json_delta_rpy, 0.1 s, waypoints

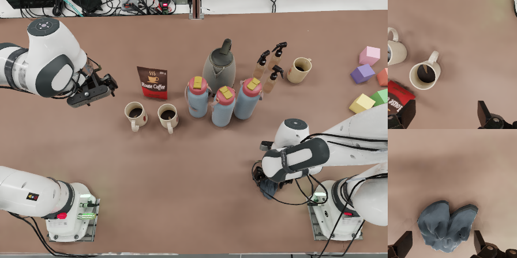R 49 -281 16, -42 5 -91, -11 -99 0, 86. L 332 358 263, 1 1 -100, -39 92 0, 85. Camera -89 8 1036, 36 2 -93, -1 -100 -2

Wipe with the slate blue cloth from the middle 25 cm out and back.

{"right": {"position": {"x": 1.1, "y": -0.2, "z": 1.0}, "rotation": {"roll": 0.0, "pitch": -0.2, "yaw": 0.1}}, "left": {"position": {"x": -0.3, "y": -0.4, "z": 0.2}, "rotation": {"roll": -0.3, "pitch": 0.2, "yaw": -0.1}, "grip": 1.00}}
